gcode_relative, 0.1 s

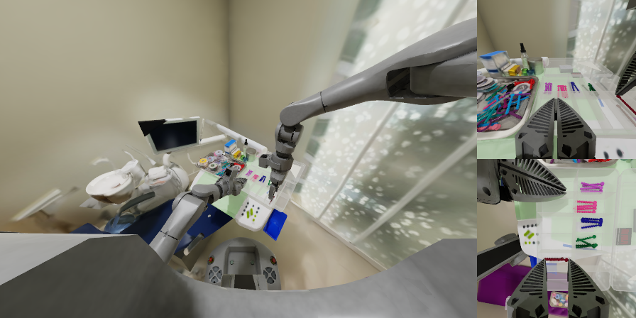R 220 -148 47, 1 0 -100, 82 -57 1, 54. L 323 -8 34, 72 -52 -47, -58 -81 1, 2. Base. Camera -222 25 586, 81 1 -59, 1 -100 0

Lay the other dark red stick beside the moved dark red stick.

T1 G91 G1 X-1.3 Y2.3 Z-5.4 A0.2 B0.2 C-0.1 S49.1
T2 G91 G1 X0.0 Y0.0 Z0.0 A0.0 B0.0 C0.0 S0.3
